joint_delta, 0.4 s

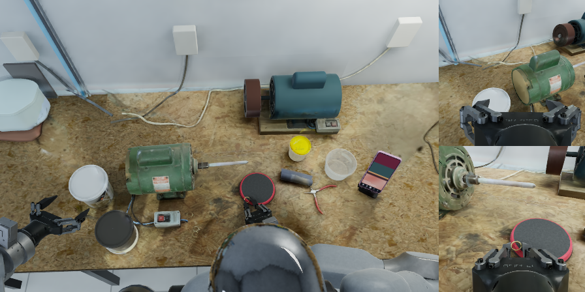R joints -48 44 -52 120 52 -7 57, 384 -41 23, 80 27 -53, 32 -95 -1, 21. L joints 143 -52 -113 -122 -52 35 51, 303 456 280, 74 -30 -60, -39 -92 -1, 102. Camera -41 46 1210, 48 0 -88, -3 -100 -2

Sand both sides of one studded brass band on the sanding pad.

R571426510502526471329497
